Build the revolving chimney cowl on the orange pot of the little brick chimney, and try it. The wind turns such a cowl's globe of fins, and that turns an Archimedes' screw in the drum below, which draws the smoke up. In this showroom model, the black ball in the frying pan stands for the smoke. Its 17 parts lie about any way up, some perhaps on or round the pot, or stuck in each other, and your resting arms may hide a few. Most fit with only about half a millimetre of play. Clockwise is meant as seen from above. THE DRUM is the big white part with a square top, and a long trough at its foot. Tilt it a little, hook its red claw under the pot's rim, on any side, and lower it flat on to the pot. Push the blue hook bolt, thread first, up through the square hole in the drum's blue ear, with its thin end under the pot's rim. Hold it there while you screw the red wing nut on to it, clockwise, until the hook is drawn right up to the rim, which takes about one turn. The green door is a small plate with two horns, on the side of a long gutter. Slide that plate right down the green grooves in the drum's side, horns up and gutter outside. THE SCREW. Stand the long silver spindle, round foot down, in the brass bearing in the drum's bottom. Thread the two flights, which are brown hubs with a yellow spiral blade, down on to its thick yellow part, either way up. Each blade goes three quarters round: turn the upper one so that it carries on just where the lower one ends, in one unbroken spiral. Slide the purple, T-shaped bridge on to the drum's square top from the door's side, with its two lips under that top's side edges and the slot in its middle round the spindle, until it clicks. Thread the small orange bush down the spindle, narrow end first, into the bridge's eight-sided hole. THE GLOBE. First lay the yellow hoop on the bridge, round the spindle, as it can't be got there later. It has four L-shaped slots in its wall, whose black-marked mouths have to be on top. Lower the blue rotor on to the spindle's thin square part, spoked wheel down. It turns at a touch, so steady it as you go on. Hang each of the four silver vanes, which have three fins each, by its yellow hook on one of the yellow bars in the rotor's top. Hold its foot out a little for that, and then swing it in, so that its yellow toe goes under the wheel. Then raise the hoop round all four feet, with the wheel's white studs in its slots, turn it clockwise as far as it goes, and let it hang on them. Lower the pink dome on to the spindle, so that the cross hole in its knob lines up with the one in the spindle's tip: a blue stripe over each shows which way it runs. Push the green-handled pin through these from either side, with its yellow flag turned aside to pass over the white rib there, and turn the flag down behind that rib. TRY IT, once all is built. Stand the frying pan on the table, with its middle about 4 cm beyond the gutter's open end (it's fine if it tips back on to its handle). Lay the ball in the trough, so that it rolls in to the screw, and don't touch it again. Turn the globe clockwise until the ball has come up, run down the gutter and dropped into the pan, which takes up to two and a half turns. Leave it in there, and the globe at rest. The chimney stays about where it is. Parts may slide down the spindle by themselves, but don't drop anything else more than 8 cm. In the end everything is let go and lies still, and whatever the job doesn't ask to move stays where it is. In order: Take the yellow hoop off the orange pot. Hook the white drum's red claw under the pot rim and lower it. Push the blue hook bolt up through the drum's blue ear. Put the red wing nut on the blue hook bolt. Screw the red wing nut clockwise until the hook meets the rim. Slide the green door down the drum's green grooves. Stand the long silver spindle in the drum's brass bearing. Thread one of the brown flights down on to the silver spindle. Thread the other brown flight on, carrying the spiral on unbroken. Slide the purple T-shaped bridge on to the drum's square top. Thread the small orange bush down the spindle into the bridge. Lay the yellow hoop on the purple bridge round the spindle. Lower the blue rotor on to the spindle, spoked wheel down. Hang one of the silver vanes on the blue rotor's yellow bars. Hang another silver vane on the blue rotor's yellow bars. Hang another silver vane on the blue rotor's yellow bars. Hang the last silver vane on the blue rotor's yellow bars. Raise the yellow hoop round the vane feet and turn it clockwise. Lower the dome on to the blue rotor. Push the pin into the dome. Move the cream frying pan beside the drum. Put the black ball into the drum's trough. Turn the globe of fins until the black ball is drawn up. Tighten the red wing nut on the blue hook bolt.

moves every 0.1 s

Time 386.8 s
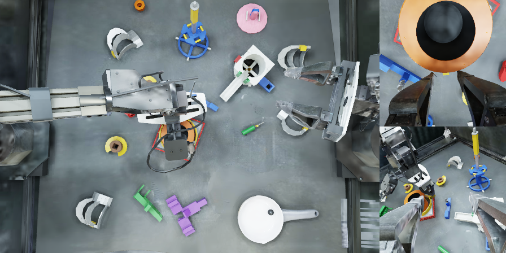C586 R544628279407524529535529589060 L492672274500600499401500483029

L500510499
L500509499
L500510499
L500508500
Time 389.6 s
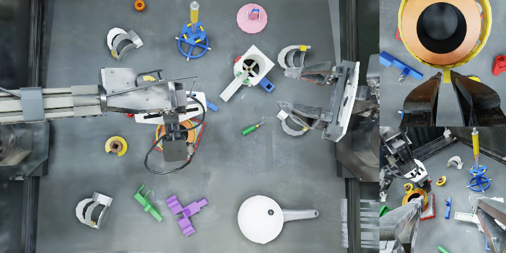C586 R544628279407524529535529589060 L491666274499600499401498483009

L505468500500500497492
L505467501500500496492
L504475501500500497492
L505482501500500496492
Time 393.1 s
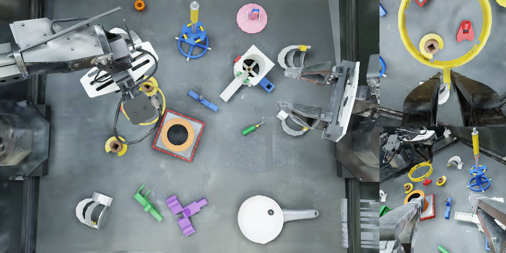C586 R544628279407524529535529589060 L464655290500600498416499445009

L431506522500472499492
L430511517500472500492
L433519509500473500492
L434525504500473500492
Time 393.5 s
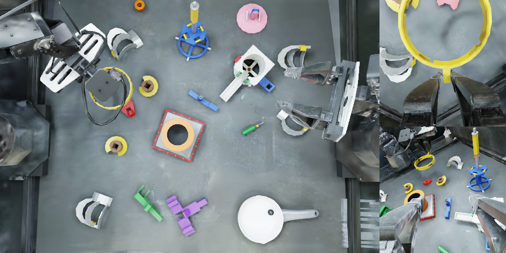C586 R544628279407524529535529589060 L441659295500600498439499421009

L442530498500476500492
L448533495500479500492
L459534493499484501492
L468533493500486500492
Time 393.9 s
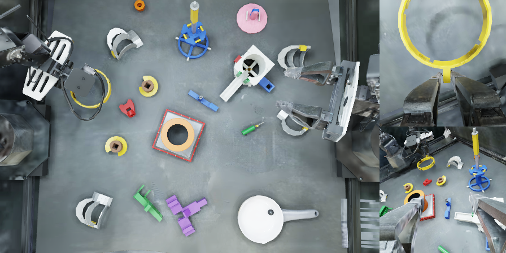C586 R544628279407524529535529589060 L424670293501600498459499409009

L479529494500491500492
L486526496500494500492
L492523498499497501492
L494522498498498501492
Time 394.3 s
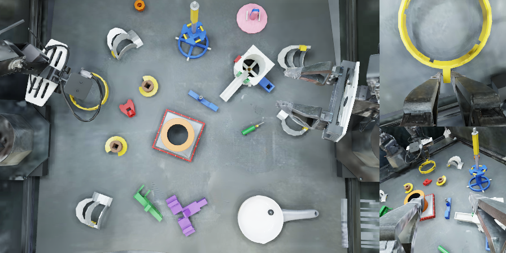C586 R544628279407524529535529589060 L420678292502600499465500407009

L495515498
L496508499
L496505499
L496504499
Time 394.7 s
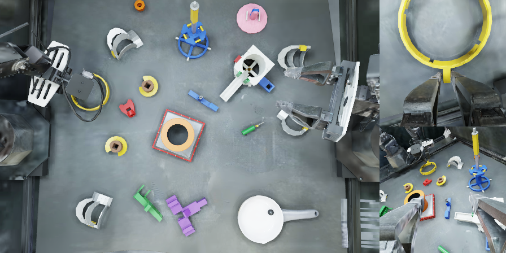C586 R544628279407524529535529589060 L420680292502600499465499406009

L496504499
L496504498
L497503499
L496503499
L496504499
L496504499
L496503499
L497503499
L496503499
L496504499
L497503499
L496503499
L496504499
L497504498
L496504498
L496504498
L497503499
L497503499
L497503500
L496503499
L497503499
L497503499
L497503499
L498503498499499501520
L498502499499500501520
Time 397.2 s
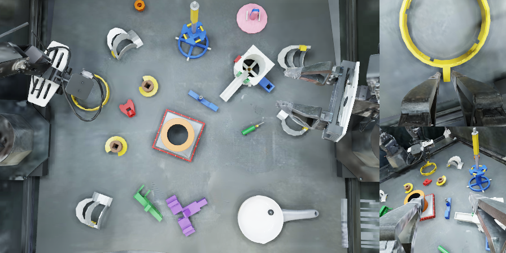C586 R544628279407524529535529589060 L420680292502600499466499406019

L497502499500500501515
L497502499
L498502499
L498502499
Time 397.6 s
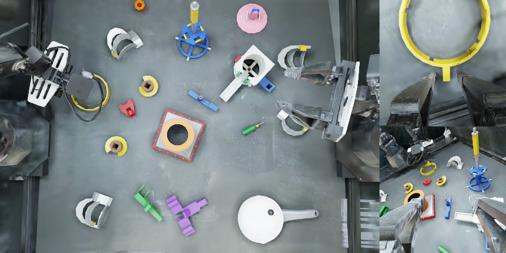C586 R544628279407524529535529589060 L420680292501600499466499406027

L499502499
R502500507498504496500 L501491500
R504500514497507492500 L503481502
R507497517495510488500 L508472505
R510496517494511487500 L512469506501499499500
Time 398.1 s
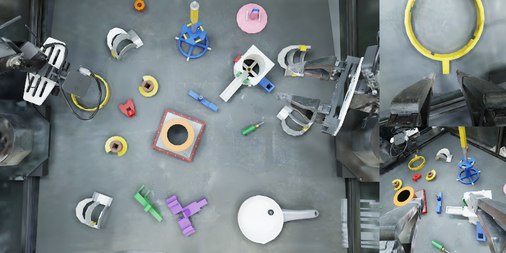C586 R546629284414536536547528584060 L420674293501600498467498406027

R515496513491511485500 L522468509501497498514
R519496508490510483500 L530467510501495499514
R523494500488509483500 L544467511502492499508
R525493495487508482500 L553468511502491499500
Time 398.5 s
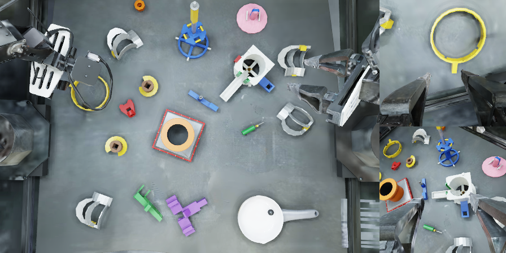C586 R554630287430559540563526573060 L431663295502600500475500403040

R527492489487505483500 L563472507502490499500
R528492483486503483500 L568473505502489499500
R528489480487502485500 L573476500503487499500
R528488479488501486500 L574478496504486498500
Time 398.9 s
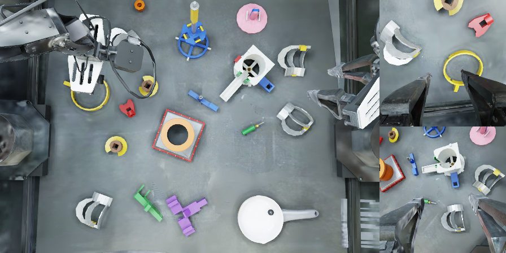C586 R564629281446578531572523566060 L454655296502600502492502400040

R525488479490499488500 L575483495505484497500
R522488481491499490500 L575487496506482496500
R519488483493498492500 L577492498508479493500
R517489484494498493500 L578495498509477491500
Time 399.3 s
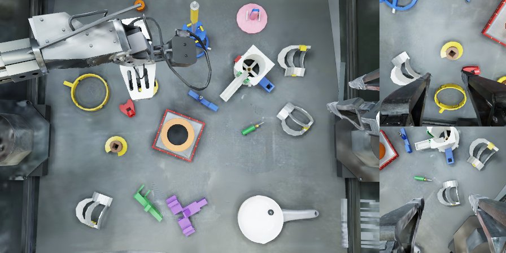C586 R572626275457588522574520564060 L479652294505599510519509402040

R510491490497498497500 L578499497509475489500
R503493495 L578502496509475487500
R500495498 L577503492508475485500
R499495499 L574506489507476484500
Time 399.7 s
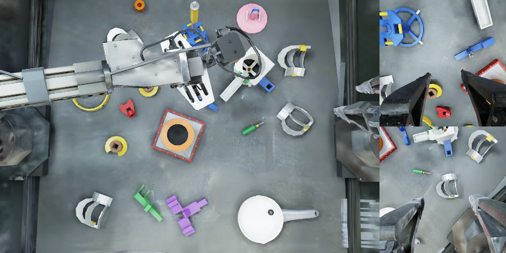C586 R574625273460589519575520564060 L502655292511597520548513413040

R499495499 L568506487506479484500
R499495500 L561509487505482485500
R499495500 L550508491504486487500
R499495499 L540509495503490489500
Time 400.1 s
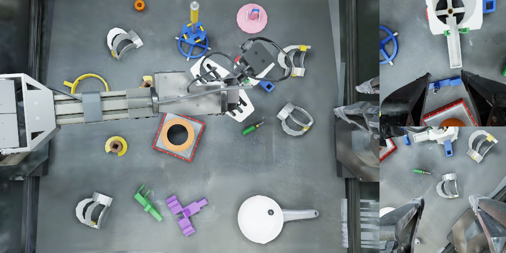C586 R574625273459589519574520564060 L523663287519594529571507430040

R499495499 L528507500502494492500
R499496499 L521506504502496494500
R499495500 L514500504502498495500
R499496500 L509494503502500496500
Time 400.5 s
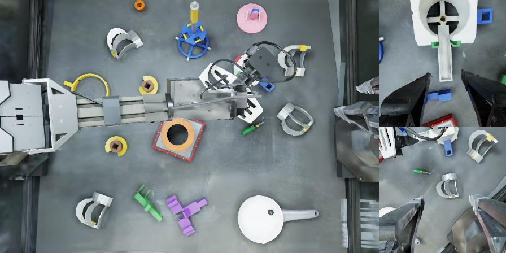C586 R574625273459589519574520564060 L528669287521593530575505434040

R499496499 L507488502502501496500
R499496500 L506487502502501497500
R499495499 L506488501501500497500
R499496499 L505489501
R499496500 L505488501501500497500
R498496499 L505489502501500497500
R499496500 L505488502502501497500
R498496499 L505488501501500497500
R499496499 L504488502
R499496500 L505488501
R498496499 L504489502
R499496500 L504489501
R499496500 L504489502
R499496500 L505488501
R498496499 L505488502502500498500
R498496499 L505488501501501497500
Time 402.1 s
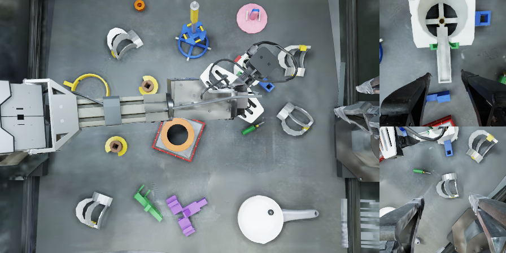C586 R574625273459589519574520564060 L528669287522593531575504434040

R499495500 L505488501501500497500
R499496499 L504489502501500497500
R498496499 L504489502
R498496499 L505488501501501497500
R499496500 L504488502
R499495500 L504489502
R499496500 L503489502
R498496500 L504495506502500498500
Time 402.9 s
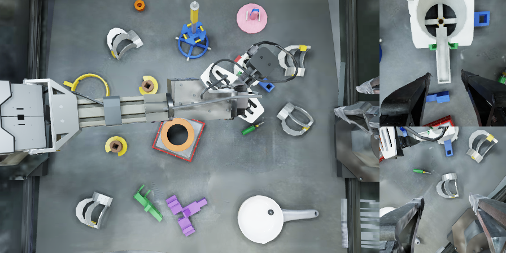C586 R574625273459589519574520564060 L529669287522593530575504434040

R498496499 L505501510
R499496500 L507506511
R499496500 L508507512
R499496500 L509504515502499497500
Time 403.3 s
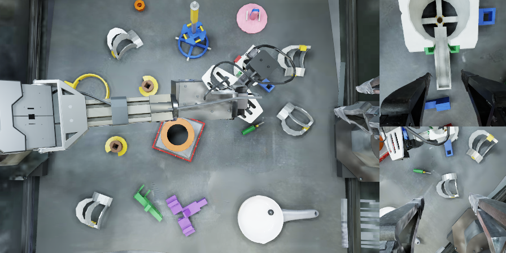C586 R574625273459589519574520564060 L530675288521593531574505433040

R499496500 L509501514502499497500
R499495499 L508499513502500497500
R499496500 L507494511502500497500
R499497500 L507492510502499497500
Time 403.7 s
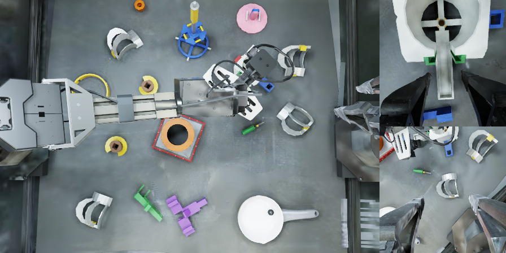C586 R574625273459589519574520564060 L530678290521593531575505434040

R498495500 L507493510502499497500
R499496500 L506494511502500497500
R499496500 L507495511502500497500
R499496500 L507494512502499497500
